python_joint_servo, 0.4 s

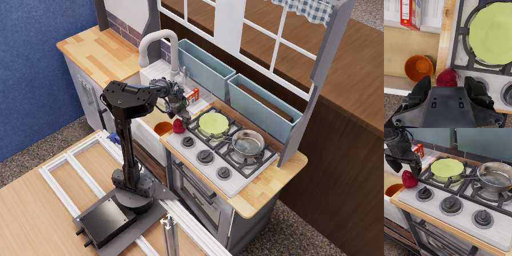R joints 28 3 34 -5 39 23, 258 132 52, 20 4 -98, 16 -99 -1, 53. Camera -178 -424 825, 43 49 -76, 75 -66 0
arm.servo_j([0.492, 0.059, 0.599, -0.079, 0.680, 0.393])
arm.gripper.move(0.053)

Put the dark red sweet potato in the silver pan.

arm.servo_j([0.491, 0.114, 0.627, -0.092, 0.610, 0.408])
arm.gripper.move(0.046)
